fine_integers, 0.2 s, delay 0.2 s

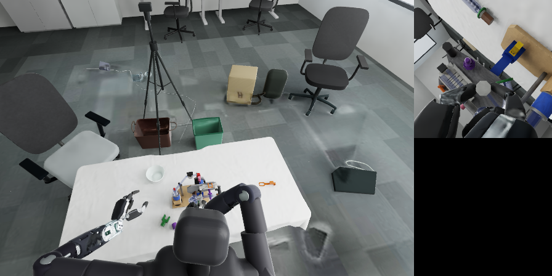R 333 -21 160, 90 -24 -38, -9 73 -68, 20, tips 17 20 127, 21 70 146, 6 38 86, -11 34 83, -29 33 81. L 346 270 245, 72 -58 -39, 69 54 48, 54, tips -35 -2 127, -36 80 145, -11 34 84, 6 36 82, 22 39 80. Camera -67 -34 1186, 63 -3 -78, -5 -100 0
33323,-2132,16020,-5570,19460,-7032,1977,1669,1974,12718,2085,7038,14612,583,3838,8628,-1130,3433,8282,-2859,3268,8084,34586,26993,24484,11292,16165,-879,5396,-3477,-216,12743,-3649,7983,14479,-1150,3440,8439,608,3619,8227,2195,3854,7958

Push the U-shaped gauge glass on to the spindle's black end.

33298,-2377,15916,-5470,19287,-6995,0,1669,1970,12718,2084,6995,14603,583,3839,8627,-1130,3433,8281,-2859,3268,8083,34592,26999,24498,11279,16180,-891,5917,-3477,-180,12748,-3625,7905,14485,-1150,3440,8439,608,3619,8227,2195,3854,7958
